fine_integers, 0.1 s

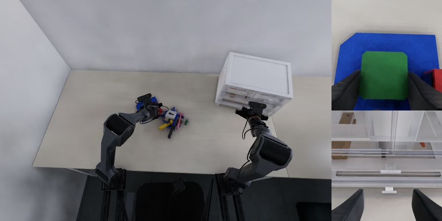R 375 -433 128, 79 -18 -58, -23 -97 -1, 53. L 414 154 45, 56 25 -79, 41 -91 0, 49. Camera -93 13 992, 46 2 -89, 3 -100 -1
37501,-43329,12751,26886,-3228,13905,5345,41450,15373,4462,-27882,-5941,-9487,4938

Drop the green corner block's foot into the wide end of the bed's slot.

37498,-43327,12722,26901,-3235,13888,5452,41547,15287,4361,-27900,-5955,-9472,6438
